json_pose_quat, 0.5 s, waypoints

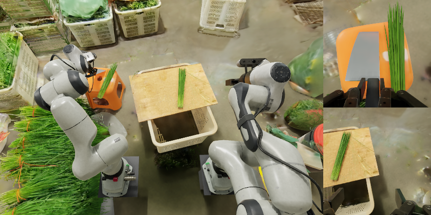R 350 -360 407, 48 -2 -88, 0 -100 3, 88. L 700 543 63, 24 -7 -97, -27 -96 0, 29. Camera -197 45 1205, 46 -1 -89, -2 -100 0
{"right": {"position": [0.350, -0.360, 0.407], "rotation": [0.013, 0.968, 0.003, 0.249], "gripper": 0.088}, "left": {"position": [0.700, 0.543, 0.063], "rotation": [0.016, 0.983, -0.136, 0.124], "gripper": 0.029}}

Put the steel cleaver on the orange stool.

{"left": {"position": [0.656, 0.550, -0.001], "rotation": [0.045, 0.940, -0.137, 0.308], "gripper": 0.000}}
